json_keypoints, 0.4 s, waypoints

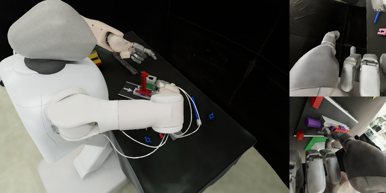R 446 -45 61, -23 45 -86, -89 -45 0, 10, tips -40 -88 195, -39 -103 193, -22 -78 97, -3 -80 91, 16 -85 80. L 521 46 226, 32 -94 -11, 45 25 -86, 51, tips -49 68 198, -47 129 199, -25 78 97, -3 80 93, 15 86 83. Camera -18 -594 950, 36 49 -79, 80 -61 -1
{"right": {"points": [473.5, -98.7, 164.6, 459.3, -38.4, 60.7, 432.7, -51.8, 60.9], "thumb": [-40.3, -87.6, 194.5], "index": [-39.0, -103.4, 193.3], "middle": [-21.8, -78.3, 97.3], "ring": [-2.6, -79.6, 90.7], "little": [15.7, -85.5, 80.2]}, "left": {"points": [482.8, 158.7, 239.0, 537.2, 54.8, 195.2, 505.3, 36.7, 255.9], "thumb": [-49.1, 67.5, 198.1], "index": [-47.4, 129.1, 198.7], "middle": [-24.6, 78.4, 97.5], "ring": [-2.9, 80.1, 93.4], "little": [15.0, 85.5, 82.9]}}

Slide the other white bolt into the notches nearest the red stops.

{"right": {"points": [470.3, -91.9, 164.8, 451.8, -34.1, 60.8, 434.1, -43.3, 60.7], "thumb": [-40.6, -87.2, 194.8], "index": [-39.1, -103.7, 193.5]}, "left": {"points": [482.8, 158.0, 238.8, 537.6, 54.3, 194.2, 504.6, 35.8, 256.9], "thumb": [-48.9, 67.9, 198.0], "index": [-47.2, 128.7, 198.6]}}
